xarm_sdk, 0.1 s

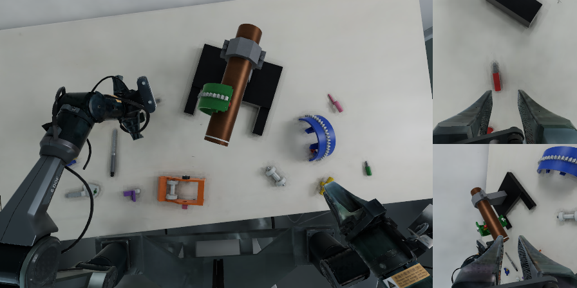R 206 -220 294, 69 28 -66, -62 -25 -75, 22. L 424 196 73, 17 -16 -97, -96 -25 -13, 37. Camera 296 -17 696, 2 1 -100, -5 -100 -1
right.set_servo_cartesian([205.8, -219.6, 294.3, -131.6, 0.1, -68.2])
right.set_gripper_position(184)
left.set_servo_cartesian([423.8, 195.5, 72.8, -172.6, -11.5, -77.1])
left.set_gripper_position(316)

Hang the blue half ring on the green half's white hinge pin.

right.set_servo_cartesian([205.8, -219.6, 294.4, -131.5, 0.1, -68.2])
right.set_gripper_position(186)
left.set_servo_cartesian([425.5, 203.9, 62.3, -176.5, -12.6, -75.1])
left.set_gripper_position(322)
